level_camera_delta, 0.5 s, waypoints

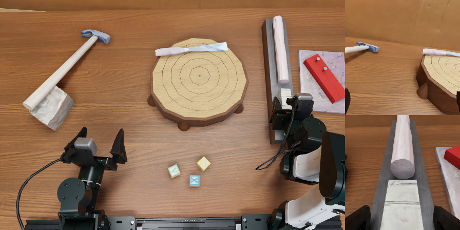R 343 829 335, 4 34 94, 100 0 -4, 58. L -187 721 204, 13 11 99, 98 -19 -11, 98. Camera 900, -1 94 33, 100 1 0

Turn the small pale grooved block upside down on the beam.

R500503498499499500495 L500500500
